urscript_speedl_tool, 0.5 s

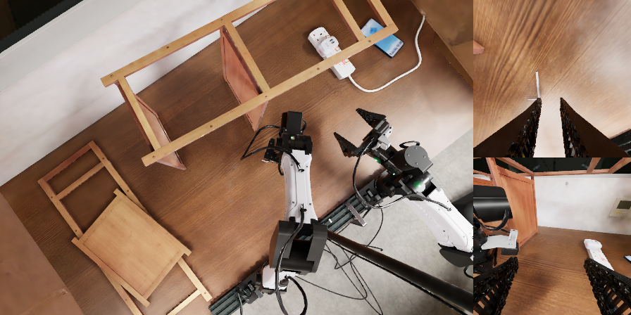R 337 781 188, -71 9 70, 70 -3 72, 94. L 149 904 105, 0 100 1, 94 0 -34, 30. Camera 950, 1 99 11, 100 -1 0

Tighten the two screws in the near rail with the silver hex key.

speedl(in_tool([0.000, 0.000, 0.000, 0.00, 0.00, 0.00]), a=5) # right
rq_move(1) # right
speedl(in_tool([0.002, -0.028, 0.043, -0.01, -0.02, 0.00]), a=5) # left
rq_move(173) # left
